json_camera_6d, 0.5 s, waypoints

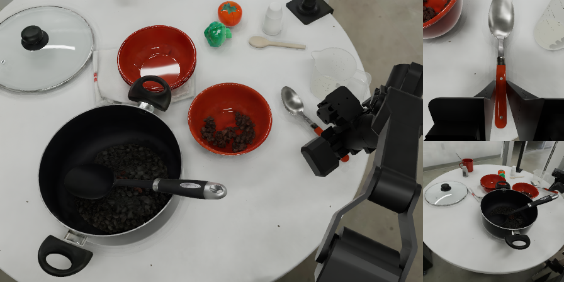R 226 -4 825, -27 9 96, 80 -54 27, 12. Camera 764, 0 -46 -89
{"arm": {"position": [0.226, -0.004, 0.825], "rotation": [-0.538, -0.840, -0.076, 0.798, -0.536, 0.274], "gripper": 0.012}}

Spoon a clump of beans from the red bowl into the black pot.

{"arm": {"position": [0.226, 0.001, 0.835], "rotation": [-0.535, -0.842, -0.073, 0.801, -0.532, 0.274], "gripper": 0.000}}
